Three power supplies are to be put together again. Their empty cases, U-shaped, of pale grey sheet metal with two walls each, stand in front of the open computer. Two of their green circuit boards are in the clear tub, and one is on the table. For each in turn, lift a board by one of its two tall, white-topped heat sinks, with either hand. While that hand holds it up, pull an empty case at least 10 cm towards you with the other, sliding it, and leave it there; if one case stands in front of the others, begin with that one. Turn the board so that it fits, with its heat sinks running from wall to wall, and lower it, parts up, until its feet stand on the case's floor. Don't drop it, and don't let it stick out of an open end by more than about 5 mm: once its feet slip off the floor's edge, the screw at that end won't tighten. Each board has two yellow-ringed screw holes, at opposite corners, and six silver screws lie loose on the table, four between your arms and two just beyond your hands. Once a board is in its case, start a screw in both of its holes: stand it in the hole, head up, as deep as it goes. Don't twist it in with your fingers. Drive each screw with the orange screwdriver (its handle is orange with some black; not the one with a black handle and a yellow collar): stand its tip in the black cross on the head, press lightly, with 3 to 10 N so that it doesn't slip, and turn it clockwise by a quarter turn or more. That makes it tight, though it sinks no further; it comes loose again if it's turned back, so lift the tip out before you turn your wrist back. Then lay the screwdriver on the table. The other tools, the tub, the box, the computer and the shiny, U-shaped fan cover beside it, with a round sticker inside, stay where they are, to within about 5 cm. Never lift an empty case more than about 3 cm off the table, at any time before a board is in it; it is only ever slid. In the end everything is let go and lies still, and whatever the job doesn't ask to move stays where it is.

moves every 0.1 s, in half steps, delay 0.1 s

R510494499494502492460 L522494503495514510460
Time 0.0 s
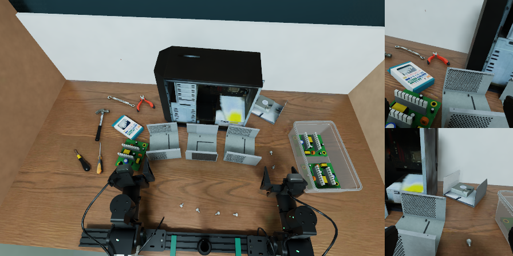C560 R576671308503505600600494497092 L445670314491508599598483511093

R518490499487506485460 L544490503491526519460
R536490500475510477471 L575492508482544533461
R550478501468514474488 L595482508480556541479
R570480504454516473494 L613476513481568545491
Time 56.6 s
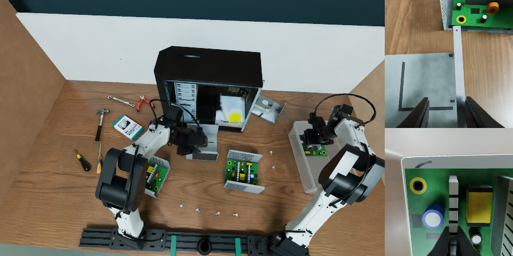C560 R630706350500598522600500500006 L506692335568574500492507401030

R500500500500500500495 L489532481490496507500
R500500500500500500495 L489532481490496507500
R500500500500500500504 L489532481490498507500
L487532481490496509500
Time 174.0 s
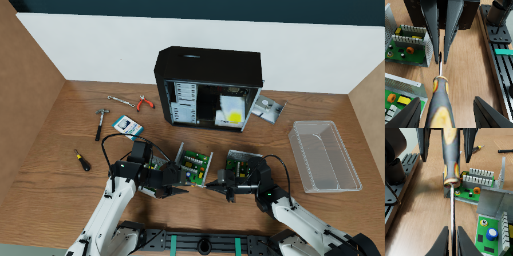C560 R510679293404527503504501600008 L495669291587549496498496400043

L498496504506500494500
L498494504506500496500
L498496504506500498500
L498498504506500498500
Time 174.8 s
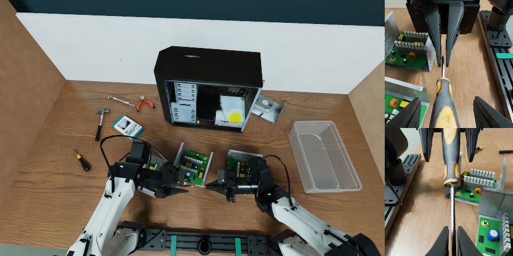C560 R510679292404527503503501600008 L495669292589546497498498400043

hold
hold
L500500500500498500460
L500500500500498500460
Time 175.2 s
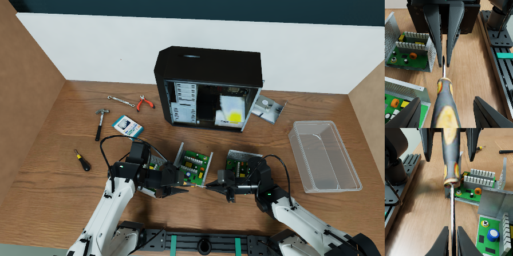C560 R510679292404527503503501600008 L495669292589546498498500400020

L500500498498498500482
L500500500498500500482
L500500500498500500482
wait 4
R498498500502500500532
R498498498502498502532
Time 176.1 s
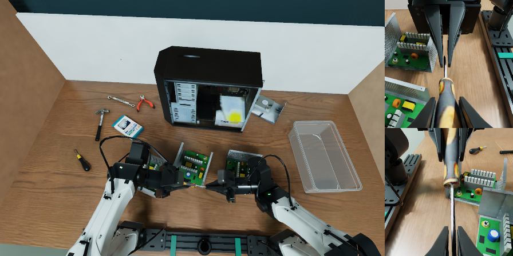C560 R510678292404527502503501600017 L495669292589546498498500400019

R510460505512498505521
R522424507521496509500
R547412507520508507500 L498500502498498502490
R566420504516518505500 L498502502496496502490
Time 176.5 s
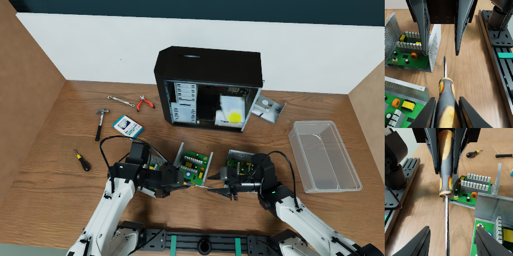C560 R514669294403525506506498600038 L495669292589546498498500400019

R595452518504546496500 L509494510479492513490
R612466537498568492500 L519486515463488524490
R621474551495580488500 L541474520442482538490
R626482557491586488500 L555470519427474546490
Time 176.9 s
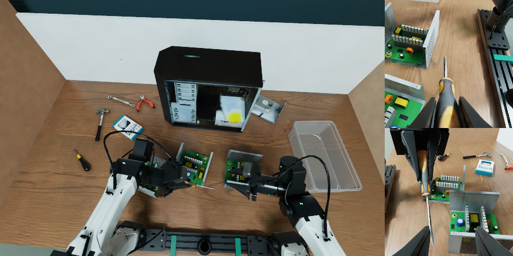C560 R532661298411527537537497593038 L498667293584553492501483401019

R629484554489586491500 L571468520417458559490
R633484548490584493500 L582466523416444567490
R637480542490582495500 L586462529424430573490
R638478536490580497500 L586466533432418574490
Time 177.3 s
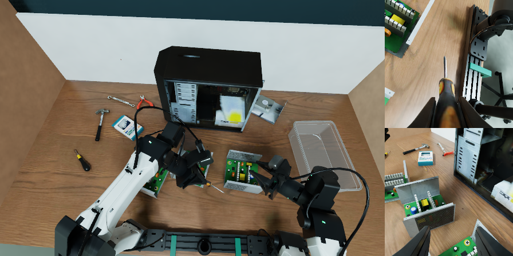C560 R553655306438532572575498566038 L512661294567570476527447420019

R646484533486580499500 L586472539444406573490
R650490531482578501500 L587476545454398571490
R656486527482576503500 L587484547464390566490
R660486523484576503500 L587490547472386562490
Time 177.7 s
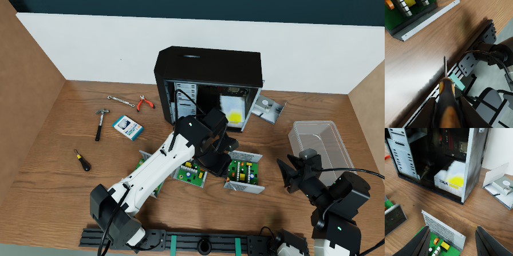C560 R577650310473536589596500529038 L529656298547585476573448457019

R657488515486574503500 L587502543481382555490
R655492509486574505500 L589510541489380549490
R638504504486566505500 L592522535498380538490
R622514501484560507500 L594530532506380528490
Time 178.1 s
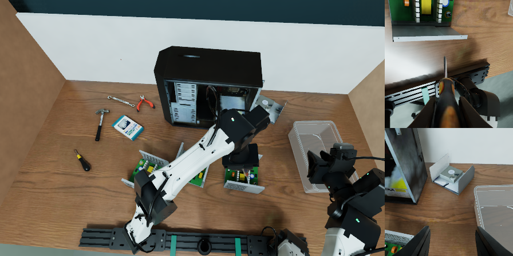C560 R601646313506541591600503492038 L545657302532594487595469507019

R598512498488548507500 L586544531505394518490
R584502499492540502500 L578554531505406510490
R562500500494528500500 L545572521501438516490
R546496499498520498500 L523582513501466520490
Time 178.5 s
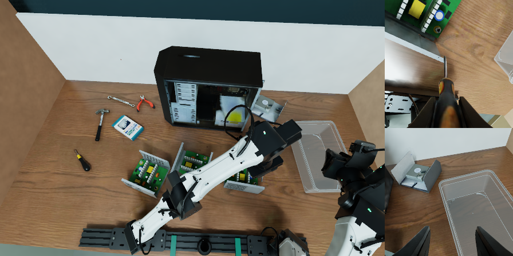C560 R614647313523546586596505472038 L559667303526597498586478547019

R530500500498514498500 L508566508505486516490
R518504499498510500500 L504548506506496508490
R514506499498506500500 L496530504506498508490
R512506499 L494504500508498504490
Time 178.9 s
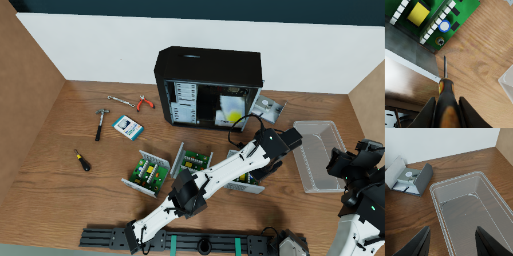C560 R616646313526546585595506468038 L560678304520598496584485552019

R510506501 L498486502510500499490
R510506501 L496482502510500499490
R508506502 L498478502512500499490
R506504500 L498478500512500499490
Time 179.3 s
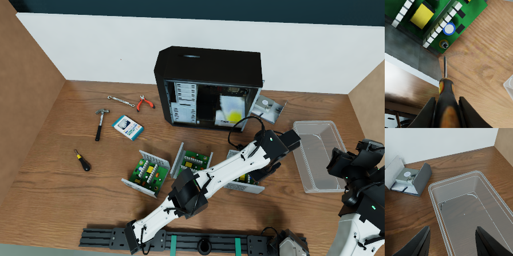C560 R617647313527546585594505467038 L560679304519598496584486552019

R502504500 L498478502510500499490
L498480502508498498490
L498488504
L498494502
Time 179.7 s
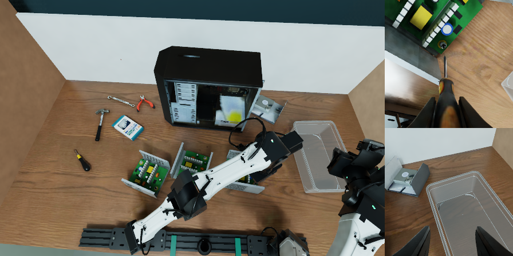C560 R618647313528546584594505467038 L560677304520598501584483551019

hold
L500506500
R500504500 L500506498
L500506500
L500504500
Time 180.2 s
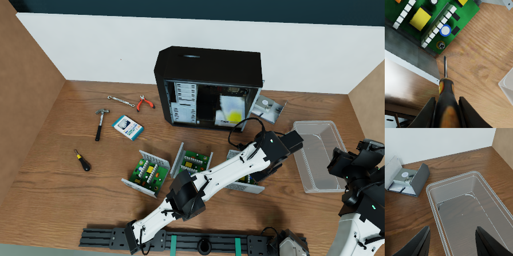C560 R618647313527546584594505467038 L560676304520598501584483552019

hold
hold
L500512502
L498522504502500502490
L494526502
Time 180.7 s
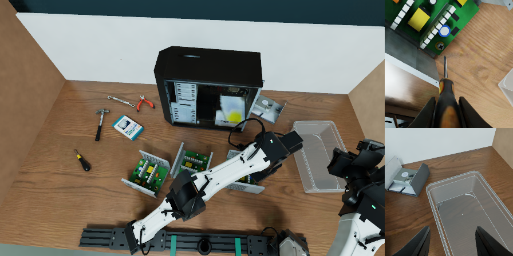C560 R618647313527546584594505467038 L560679304519598501584483552019

L492520500
L496510500
L498504498
hold
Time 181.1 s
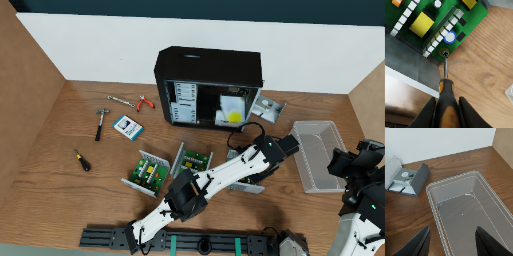C560 R618647313527546584594505467038 L560683304518598502584483552019

L498496500
L498492502
L498490502
L498492500
L498492500
L498492500
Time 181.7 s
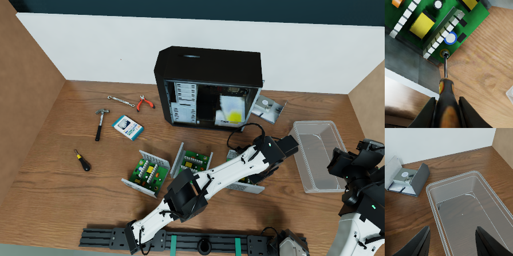C560 R618647313527546584594505467038 L560683304518598502584483552019

L500496502
L500500500
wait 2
L502506500
L502514500
L502518500500502502490
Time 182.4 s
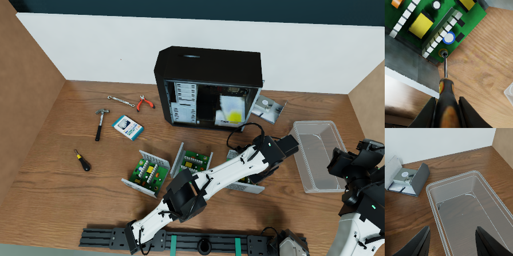C560 R618647313527546584594505467038 L560683304519598503584482552019

L500518498
L502510498
L500510498
L500508498
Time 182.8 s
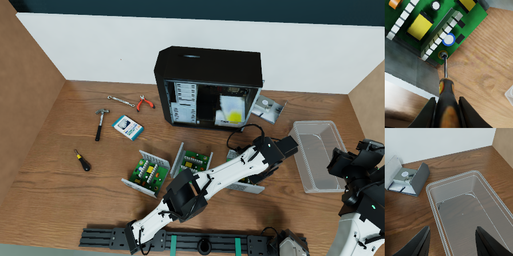C560 R618647313527546584594505467038 L560684304519598503584482552019

L500508498
L500508498
L500508498
L500508498
L500506500
L500504500
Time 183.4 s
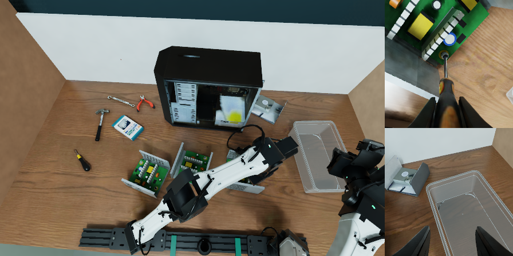C560 R618647313527546584594505467038 L560685304519598503584483551019

L500504500
L500504500
L500504500
L500504500
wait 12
L500508500
L498514498
L494518498
L492520498
L490520497502516504490
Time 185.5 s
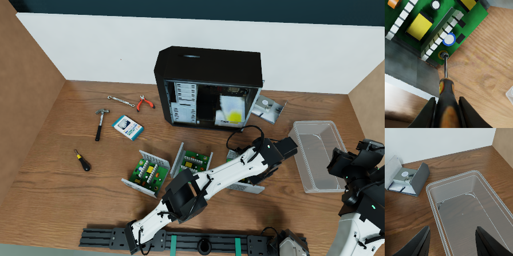C560 R618647313527546584594505467038 L560685304520598503584481551019

L490520497506530504490
L488520497508544506490
L486520495508550508490
L488520495513572509490
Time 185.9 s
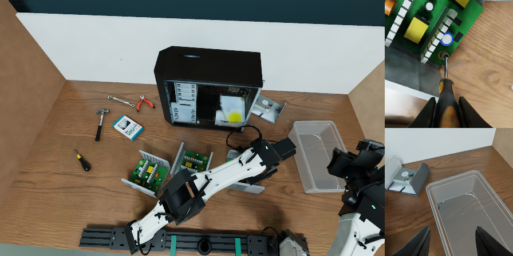C560 R618647313527546584594505467038 L560685304521598504591478535019

L488520495519594511490
L488520495523610513490
L488522495525618513490
L486522495525622515490
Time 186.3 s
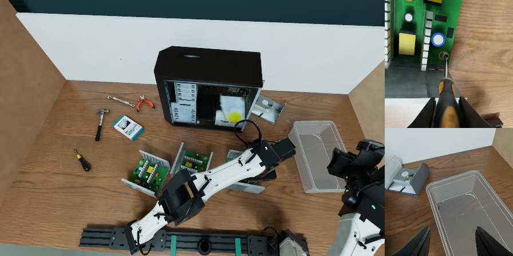C560 R618647313527546584594505467038 L560685304522597504597479486019

L484522495525622515490
L484522495517588513490
L484522495509554512490
L484522495503526510490
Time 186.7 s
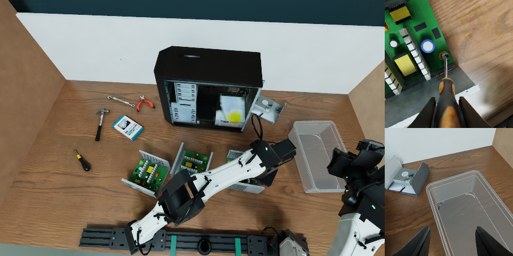C560 R618647313527546584594505467038 L560685303522597504579484441019

L484522495501514510490
L484522495498506508490
L484522497498502508490
L484524497497502510490
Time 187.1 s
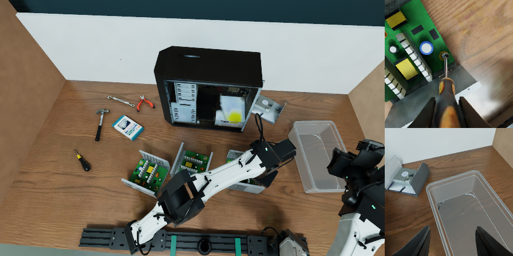C560 R618647313527546584594505467038 L560685303523597504576485437019

L484524497497500510490
L486522497496500508490
L488522497496500508490
L486524495496500508490
L486526497496500508490
L484526495497500510490
L480526493501516510490
L478526493505530512490
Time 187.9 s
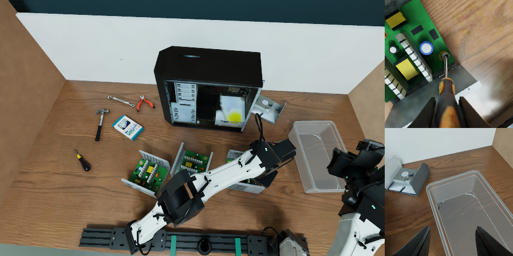C560 R618647313527546584594505467038 L560685303523597504575485435019

L476526493513566513490
L478526493519598515490
L478526493525620517490
L478526495527630518490
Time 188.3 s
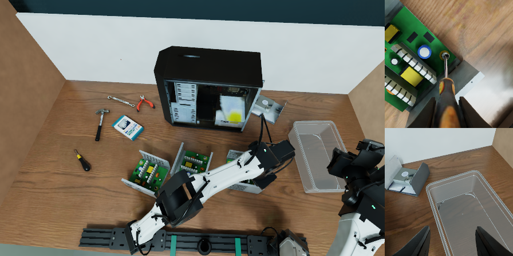C560 R618647313527546584594505467038 L559685302524597504544493410019

L478526495529636518490
L478526497529638516490
L478526499529638518490
L476528499531640518490
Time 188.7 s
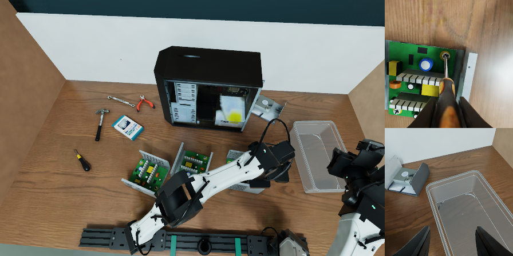C560 R618647313527546584594505467038 L559685302524597504479509403019

L478526503531640516490
L476526503531640518490
L476528503531638518490
L478526505531638516490
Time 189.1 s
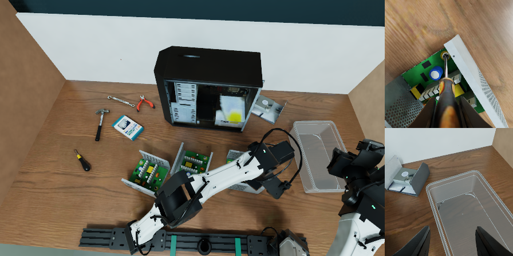C560 R618647313527546584594505467038 L559685301524597504422521441019

L476526505521598515490
L478526505513560513490
L478526505505528512490
L478526507501512512490
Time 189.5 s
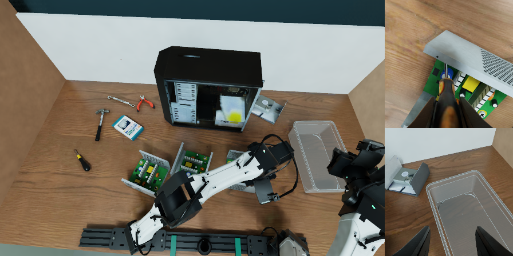C560 R618647313527546584594505467038 L558685301523597504405524480019

L500500500500500500490
L500500500500500500490
hold
hold
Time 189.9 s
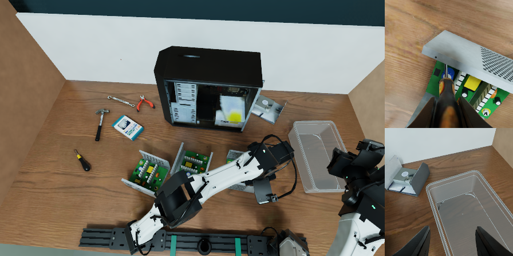C560 R618647313527546584594505467038 L558685301523597504404524482019

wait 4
L500480508506518500490
L501460514514540497490
L503448518512532493490
L503444518507516490490
L499440522498480492490
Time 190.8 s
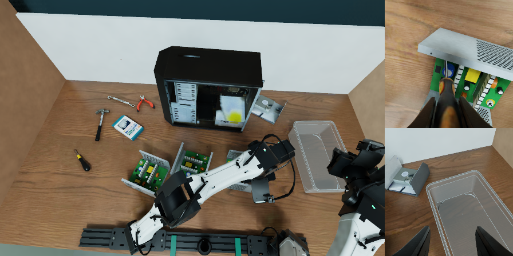C560 R618647313527546584594505467038 L557682302522597505403522496019

L495436522492452492490
L498426530485412489490
L492434535477380489490
L486444539473360488490
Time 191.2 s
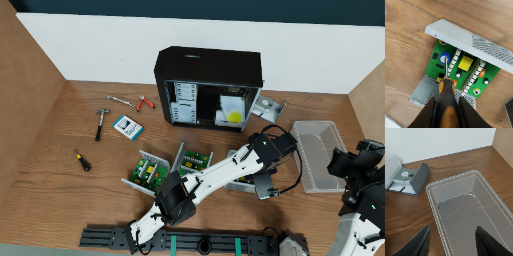C560 R618647313527546584594505467038 L554672304519598506408520465019

L486450541473352486490
L484462539473350486490
L484472537473348486490
L476490531473348490490
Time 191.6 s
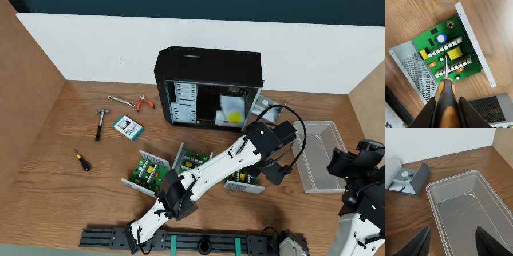C560 R618647313527546584594505467038 L550667308517598508455515412020

L470502528473346492490
L472504530475346489490
L472502530477346487490
L476492531483346485490
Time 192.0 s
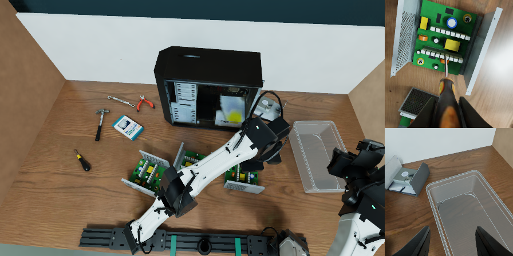C560 R618647313527546584594505467038 L546670312511599506525503403020

L474486532485346485490
L476484533487346485490
L476486535487346485490
L478480539489346483490
